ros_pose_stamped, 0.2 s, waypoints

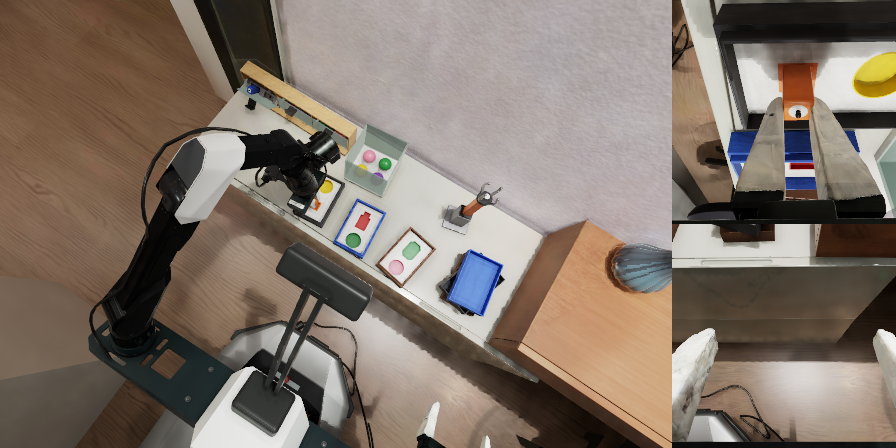R 143 -340 160, 82 -3 -56, -6 -100 -2, 101. L 413 154 54, 2 -17 -99, 100 5 1, 17. Camera 203 -33 888, 22 13 -97, 50 -87 0
right_pose: {position: {x: 0.1433, y: -0.3396, z: 0.1602}, orientation: {x: 0.884, y: -0.030, z: 0.466, w: 0.003}}
right_gripper: {position: 0.1010}
left_pose: {position: {x: 0.4135, y: 0.1541, z: 0.0544}, orientation: {x: 0.689, y: 0.720, z: -0.055, w: 0.066}}
left_gripper: {position: 0.0173}

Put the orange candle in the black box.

left_pose: {position: {x: 0.4135, y: 0.1517, z: 0.0471}, orientation: {x: 0.688, y: 0.720, z: -0.056, w: 0.065}}
left_gripper: {position: 0.0029}
